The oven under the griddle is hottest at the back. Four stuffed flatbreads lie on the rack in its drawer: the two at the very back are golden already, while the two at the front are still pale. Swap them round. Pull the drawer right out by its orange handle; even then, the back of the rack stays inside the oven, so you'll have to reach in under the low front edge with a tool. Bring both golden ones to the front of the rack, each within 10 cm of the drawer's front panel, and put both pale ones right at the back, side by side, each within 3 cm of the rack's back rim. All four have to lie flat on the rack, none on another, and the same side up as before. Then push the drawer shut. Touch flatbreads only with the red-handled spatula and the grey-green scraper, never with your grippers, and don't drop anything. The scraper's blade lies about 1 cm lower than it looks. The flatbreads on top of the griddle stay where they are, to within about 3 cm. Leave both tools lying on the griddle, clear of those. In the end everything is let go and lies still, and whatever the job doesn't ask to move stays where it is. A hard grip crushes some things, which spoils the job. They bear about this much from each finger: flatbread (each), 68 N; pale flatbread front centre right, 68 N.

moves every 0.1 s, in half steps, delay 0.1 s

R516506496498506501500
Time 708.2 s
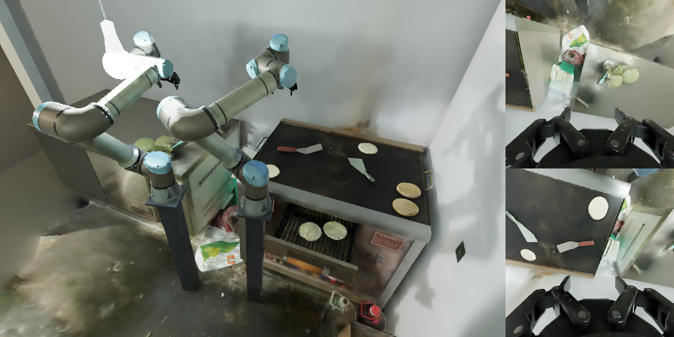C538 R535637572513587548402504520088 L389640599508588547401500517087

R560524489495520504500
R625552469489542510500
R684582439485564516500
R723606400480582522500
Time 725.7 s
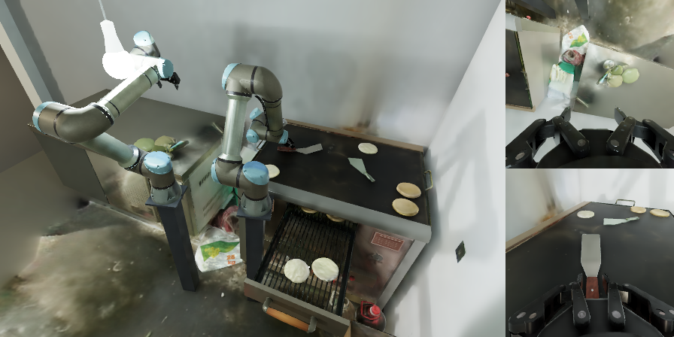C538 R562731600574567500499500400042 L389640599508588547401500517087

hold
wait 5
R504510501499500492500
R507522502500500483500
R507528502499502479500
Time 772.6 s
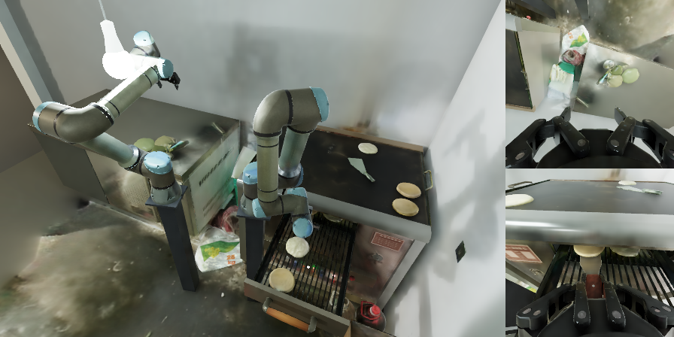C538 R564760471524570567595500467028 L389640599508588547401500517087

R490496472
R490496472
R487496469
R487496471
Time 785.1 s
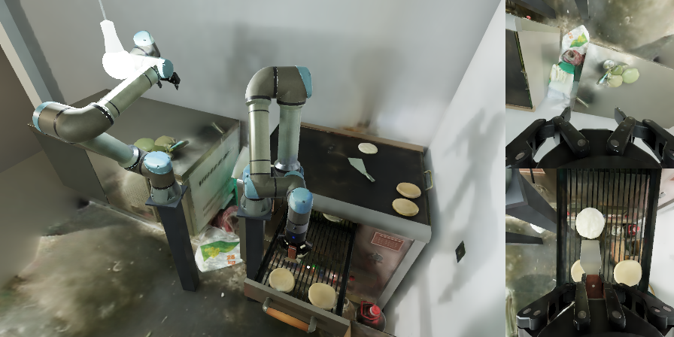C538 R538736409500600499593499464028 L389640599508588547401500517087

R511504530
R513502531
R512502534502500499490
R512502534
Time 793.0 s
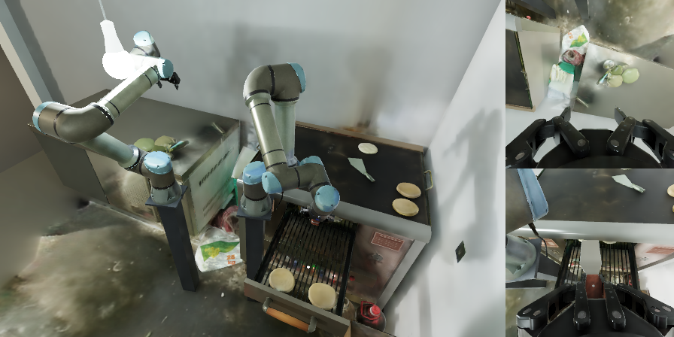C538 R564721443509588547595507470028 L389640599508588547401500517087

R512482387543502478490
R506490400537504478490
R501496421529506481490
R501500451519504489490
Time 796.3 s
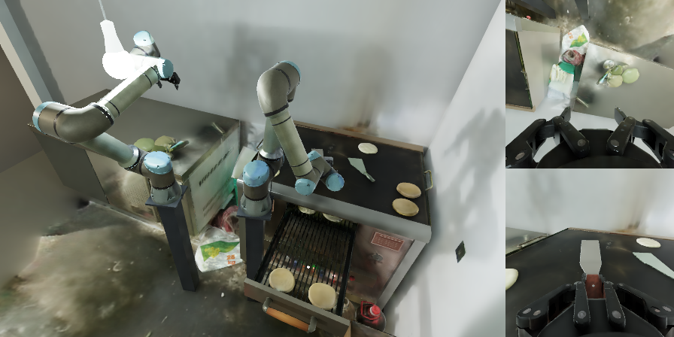C538 R591728537507547588600499493028 L389640599508588547401500517087

R498532501
R498534501
R498534501
R498526501
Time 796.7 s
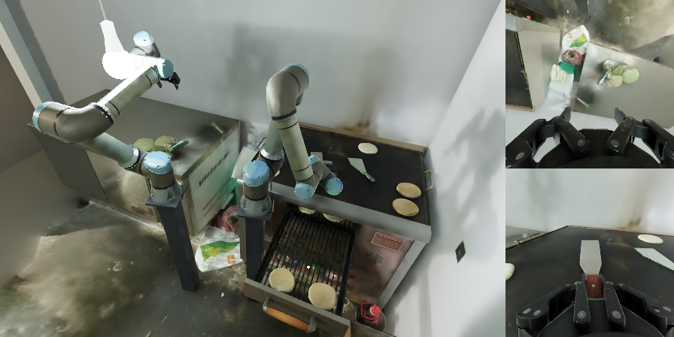C538 R590734537507547588600500493028 L389640599508588547401500517087

R500518500
R500512500
R500508500
hold
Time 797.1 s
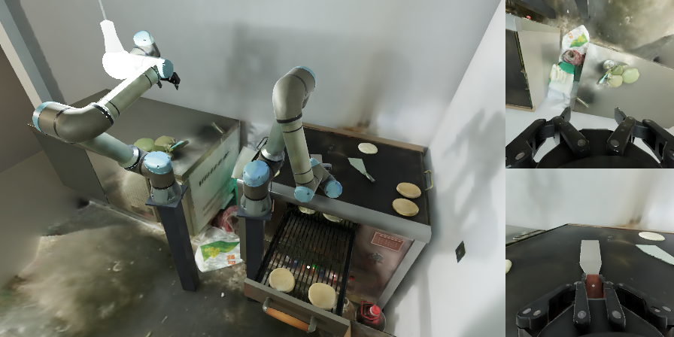C538 R590737537507547588600500493028 L389640599508588547401500517087

R498500501501500502515
R498500501501500502515
R498500501500500500515
R502500499500500500508
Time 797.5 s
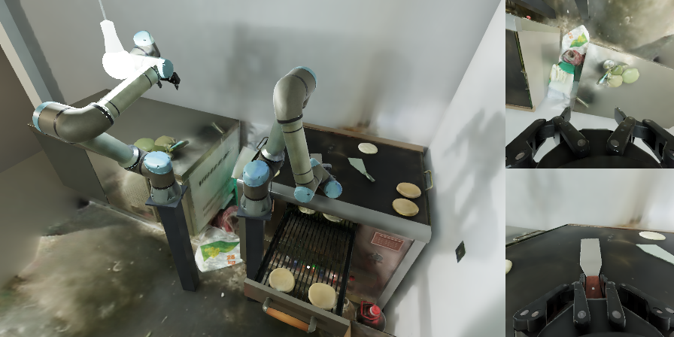C538 R590738538507546588600500493038 L389640599508588547401500517087

hold
hold
hold
hold
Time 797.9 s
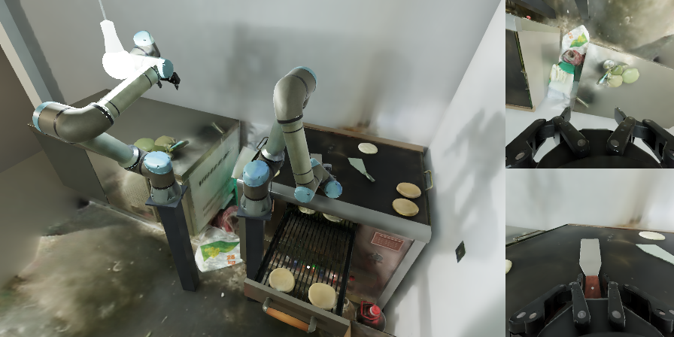C538 R590738537507546588600500493042 L389640599508588547401500517087

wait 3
R500488500
R500476500
R500466500
R500466500
R500466500
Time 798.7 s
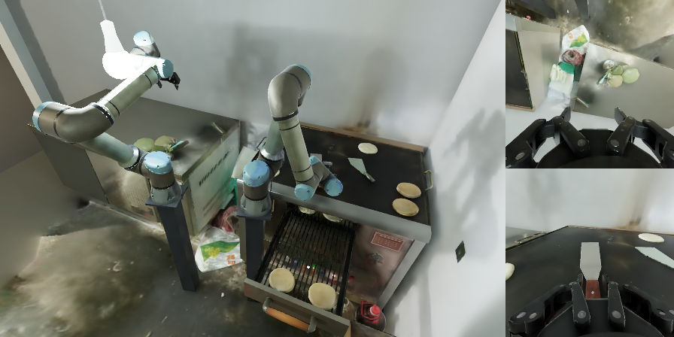C538 R590734538506546588600501493042 L389640599508588547401500517087

R502468499
R502468499
R502466499
R500466500
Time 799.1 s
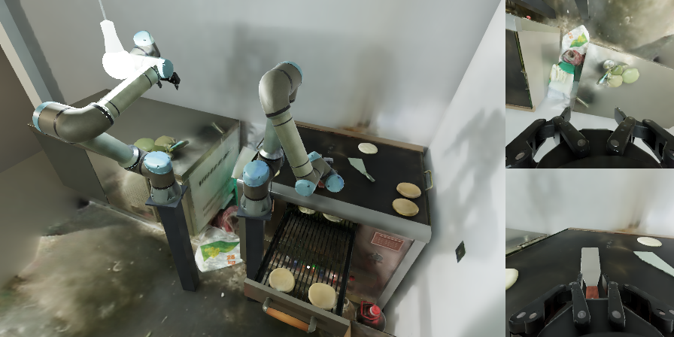C538 R590728538506546588600501492042 L389640599508588547401500517087

R500466500
R500478500
R502490499
hold
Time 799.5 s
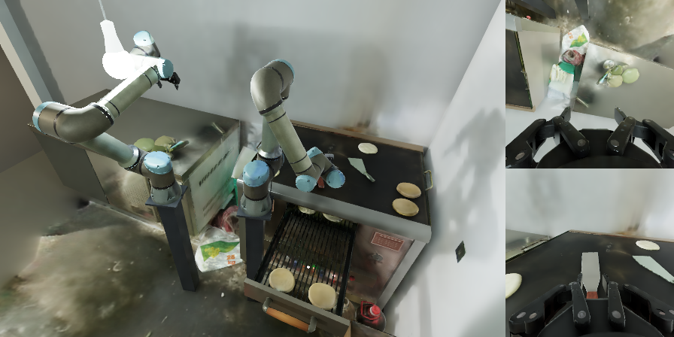C538 R590723538506546588600500492042 L389640599508588547401500517087

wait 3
R507502489498502501500
R526508454494508506500
R551518401489520517500
R570528342484532525500
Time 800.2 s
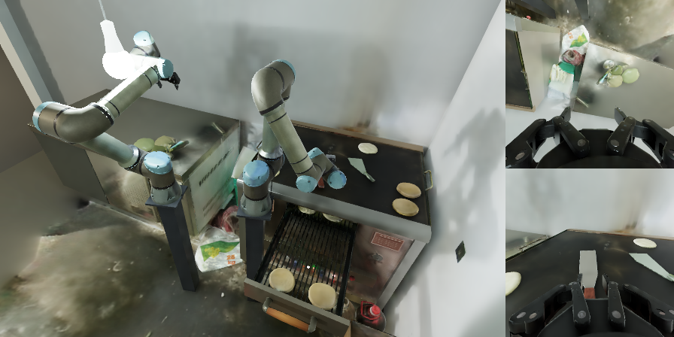C538 R592723535507548588600501491042 L389640599508588547401500517087

R575538290480542533500
R566546238478552540500
R543552195477560547500
R517534294486542533500
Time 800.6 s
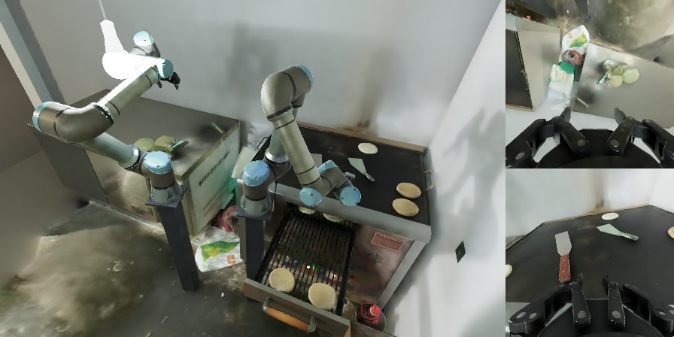C538 R606731493519562576590520461042 L389640599508588547401500517087

R489536276485546535500
R456542231485558542500
R460536261486550537500
R424536266490552538500
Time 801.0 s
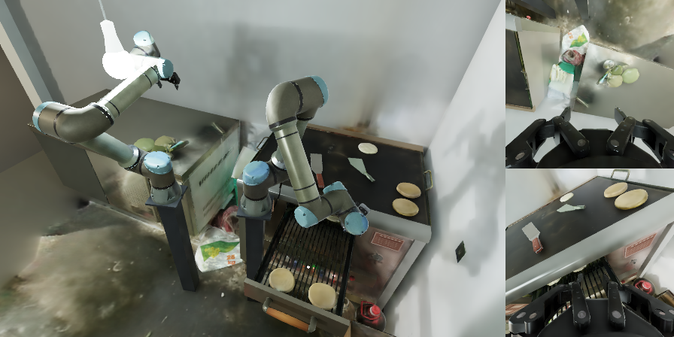C538 R603738446525575562565535432042 L389640599508588547401500517087

R381540241488560543500
R391536271490554536500
R368532301491552535500
R330534296493560539500
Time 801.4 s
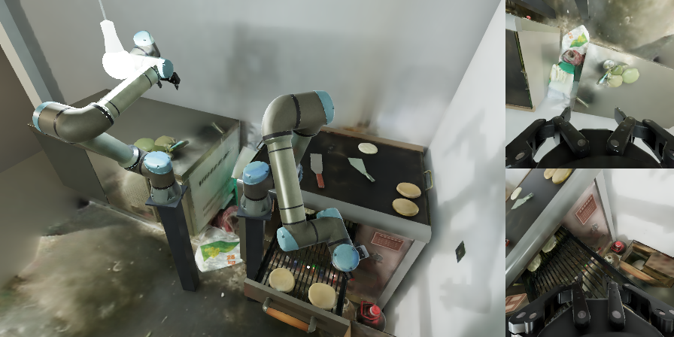C538 R586744405525584548530540414042 L389640599508588547401500517087

R347528319493552534500
R346524358496546531500
R331522368496548531500
R285526348496560536500
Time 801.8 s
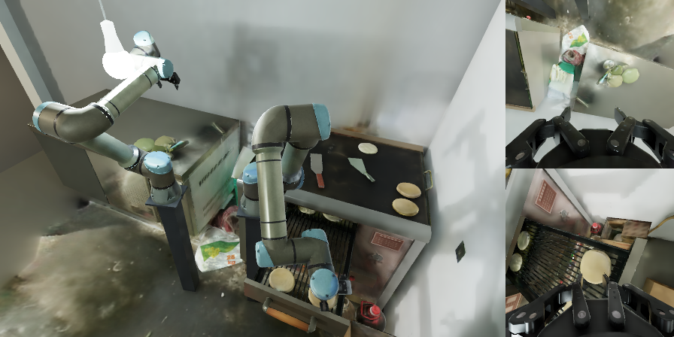C538 R557749374520591537492539408042 L389640599508588547401500517087

R332520399497544527500
R394512443499528515500
R453506477500512506500
R487502494
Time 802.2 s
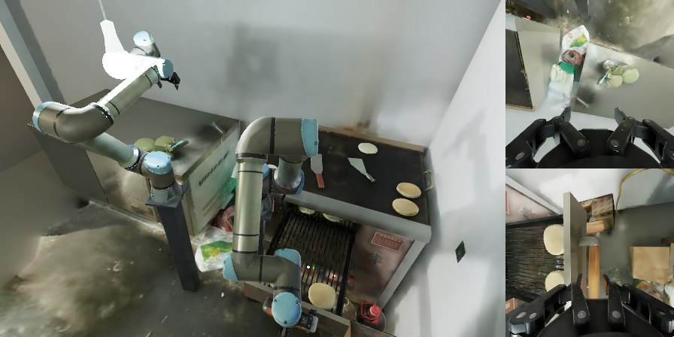C538 R530752356514594531463534414042 L389640599508588547401500517087

hold
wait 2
R502512506
R503522509
R505532513
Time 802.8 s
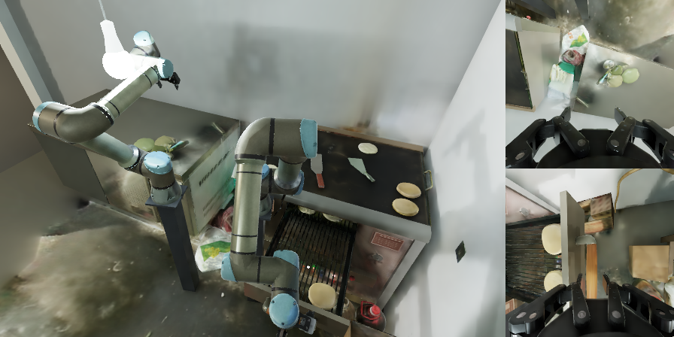C538 R529753356514594531462534414042 L389640599508588547401500517087

R507532512
R507532514
R507530514
R507530514
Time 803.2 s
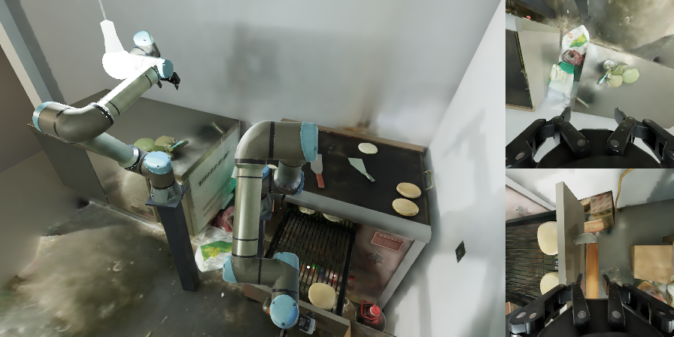C538 R530759358514594531462534414042 L389640599508588547401500517087

R506528511
R507518512
R507508512
R507504514
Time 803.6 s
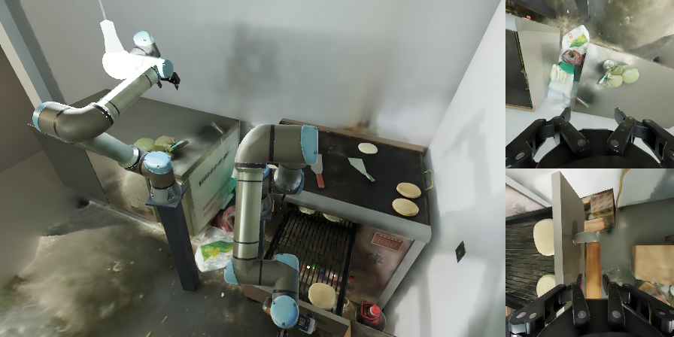C538 R531763360514594531462535414042 L389640599508588547401500517087

R506502511
R509500518
R513498525
R517498534
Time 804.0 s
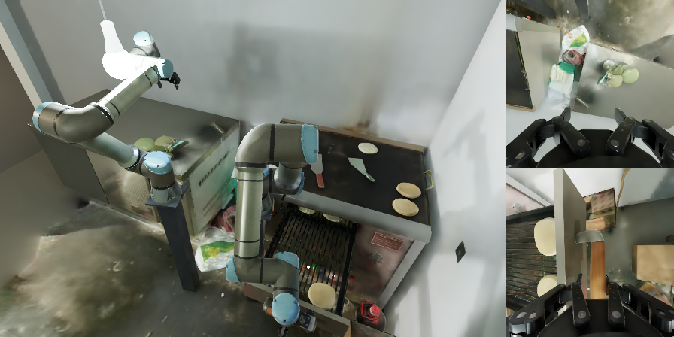C538 R532764363514594531462534414043 L389640599508588547401500517087

R516498532
R516498532
R515498531
R515498531
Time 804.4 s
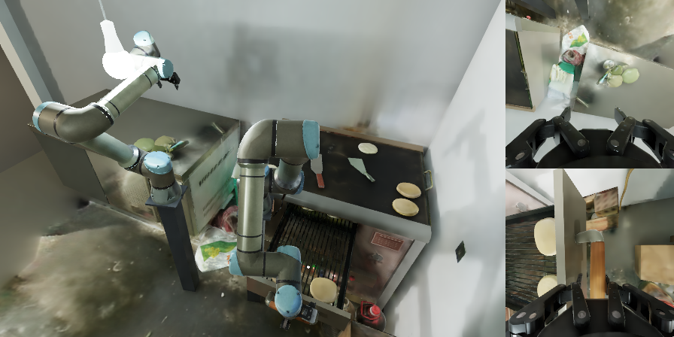C538 R534764368514594531462534414043 L389640599508588547401500517087

R515498529
R515498529
R515498529
R516498532
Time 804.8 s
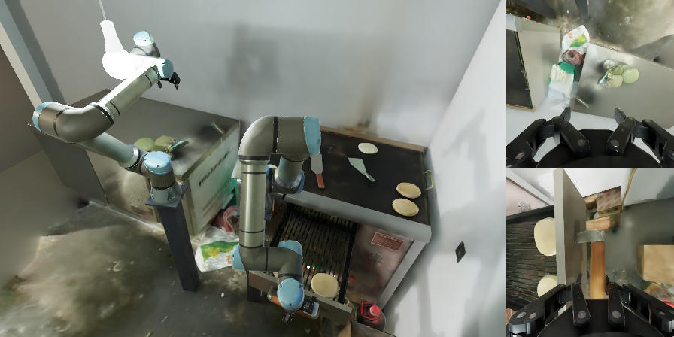C538 R536764373514594531462534414043 L389640599508588547401500517087

R516498532
R516498532
R515498531
R516498532
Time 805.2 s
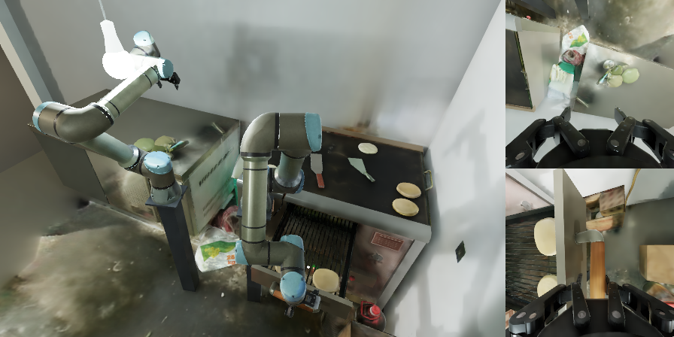C538 R539764379514594531462534414043 L389640599508588547401500517087

R515498529
R515498529
R515498529
R516498532
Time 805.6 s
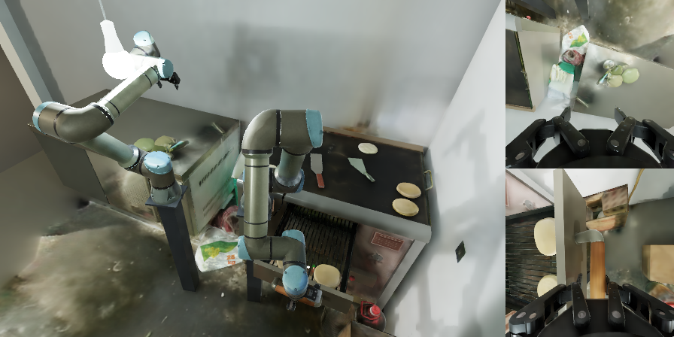C538 R541764384514594531462534414043 L389640599508588547401500517087

R516498532
R515498531
R515498531
R515498531
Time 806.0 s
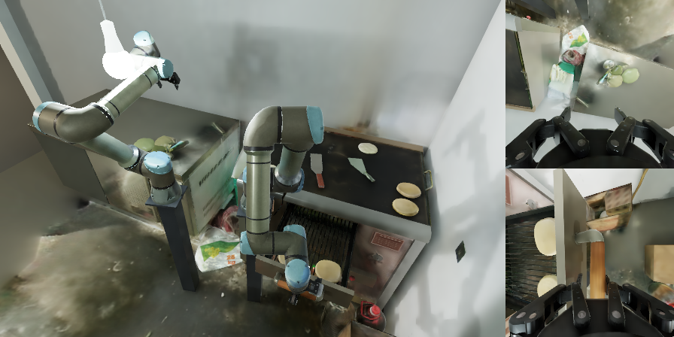C538 R544764389514594531462534414043 L389640599508588547401500517087

R515498529
R515498529
R515498529
R516498532
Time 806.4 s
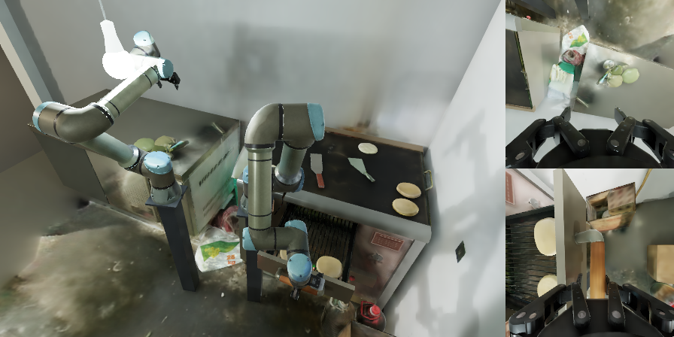C538 R546764394514594531462534414043 L389640599508588547401500517087

R516498532
R516498532
R515498531
R515498531
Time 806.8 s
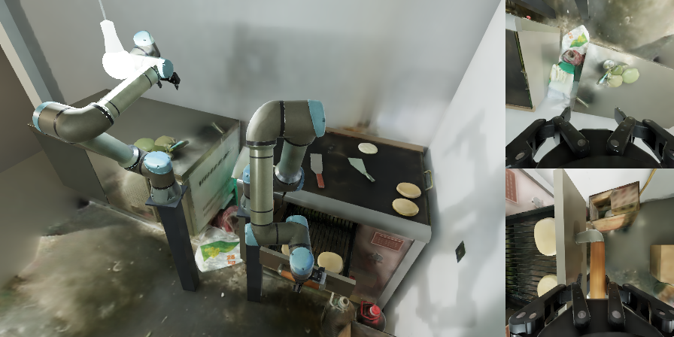C538 R548764400514594531462534414043 L389640599508588547401500517087

R515498529
R515498529
R515498529
R516498532
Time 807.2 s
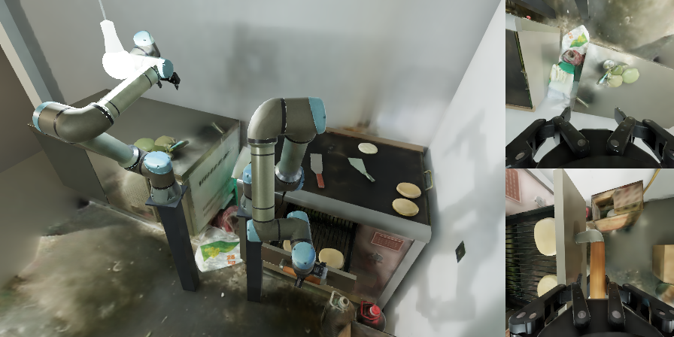C538 R551764405514594531462534414043 L389640599508588547401500517087

R516498532
R516498532
R515500531
R515500531
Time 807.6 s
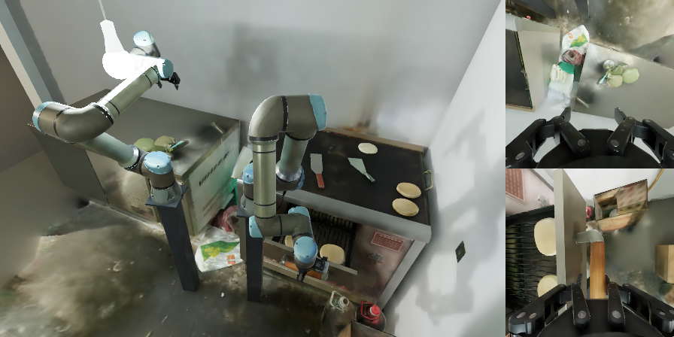C538 R553764410514594531462534414043 L389640599508588547401500517087

R514500527
R513498529
R513498529
R515498535
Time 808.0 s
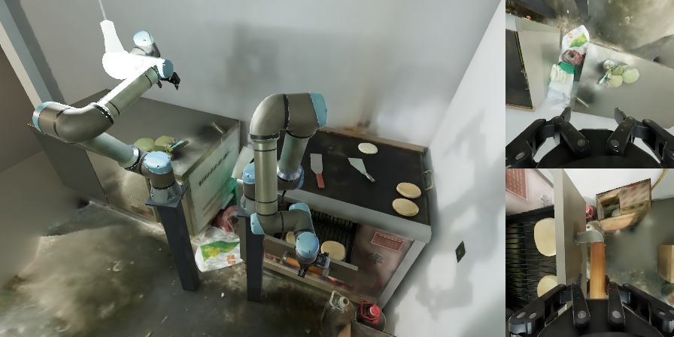C538 R555764415514594531462534414043 L389640599508588547401500517087

R516498532
R516498532
R515498531
R516500532
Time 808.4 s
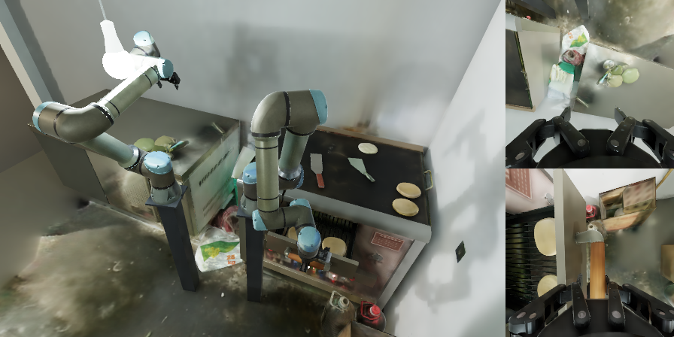C538 R558764421514594531462534414043 L389640599508588547401500517087

R513500529
R513500529
R513498529
R514498533
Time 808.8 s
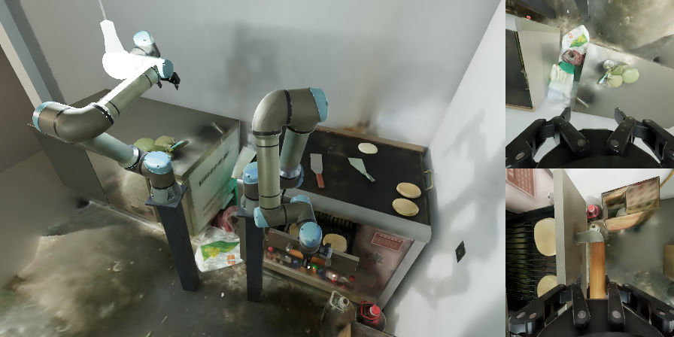C538 R560764426514594531462534414042 L389640599508588547401500517087

R514498533
R516498532
R516500532
R516500532
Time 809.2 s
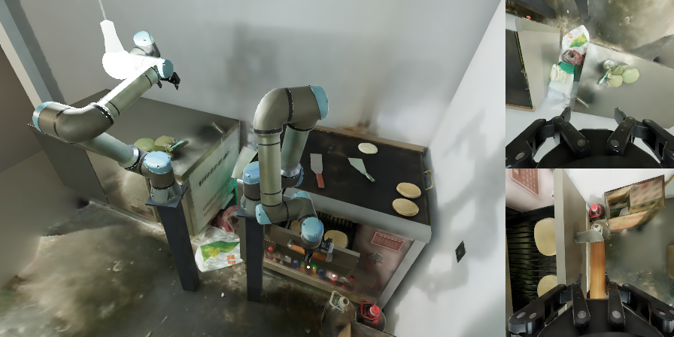C538 R562764431514594531462534414042 L389640599508588547401500517087

R512500528
R513498529
R513498529
R515498535
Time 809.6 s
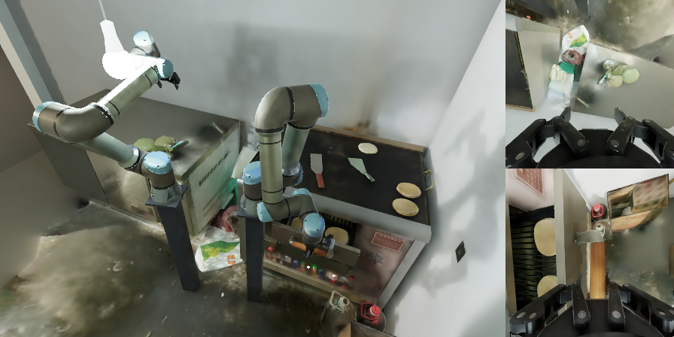C538 R565764436514594531462534414043 L389640599508588547401500517087

R514500533
R514500533
R514500533
R514498533
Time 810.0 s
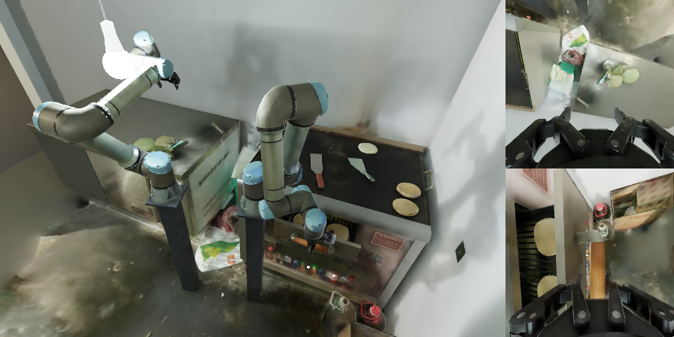C538 R567764442514594531462534414043 L389640599508588547401500517087

R513498529
R513498529
R513500529
R514500533
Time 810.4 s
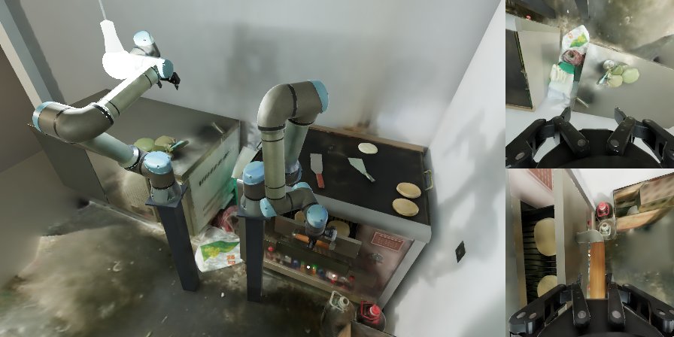C538 R569764446514594531462534414042 L389640599508588547401500517087

R513500531
R514498533
R514498533
R514498533
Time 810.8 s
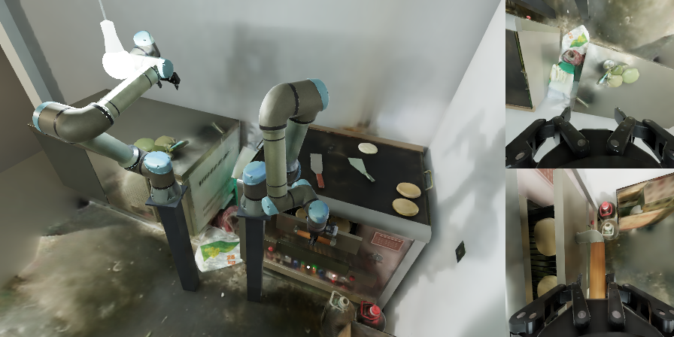C538 R572764452514594531462534414043 L389640599508588547401500517087

R513500529
R513500529
R513500531
R515500535
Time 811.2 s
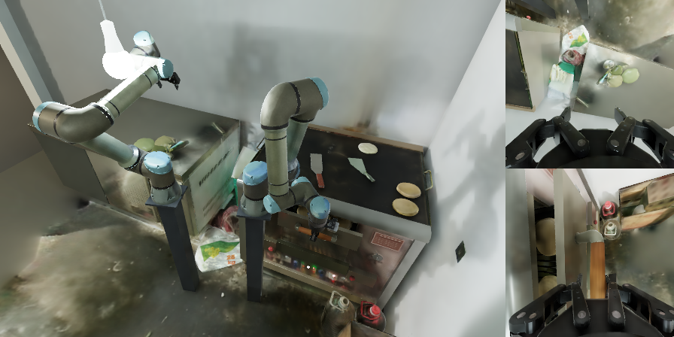C538 R574764457514594531462534414043 L389640599508588547401500517087

R514500533
R514500533
R514498533
R514498533
